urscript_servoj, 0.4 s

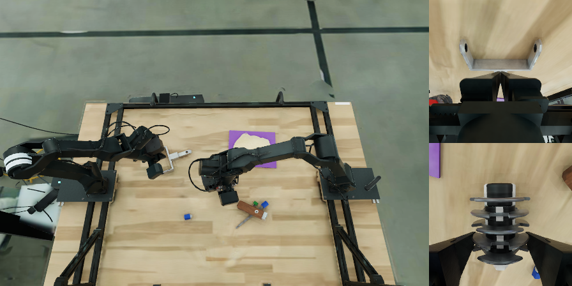R joints 1 122 91 -47 0 -14, 0 -9 54, -1 21 -98, -97 -24 -4, 63. L joints 28 69 19 -5 6 9, 118 218 45, 19 -55 -81, 94 33 0, 0. Camera -291 4 1042, 43 1 -91, -1 -100 -1
servoj([0.0147, 2.1273, 1.5849, -0.8164, -0.0023, -0.2428]) # right
rq_move(53) # right
servoj([0.4857, 1.2035, 0.3340, -0.0806, 0.1116, 0.1494]) # left
rq_move(255) # left

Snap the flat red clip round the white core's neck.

servoj([0.0538, 2.4776, 2.1506, -1.4167, 0.0686, -0.3037]) # right
rq_move(184) # right
servoj([0.4872, 1.2035, 0.3337, -0.0806, 0.1116, 0.1494]) # left
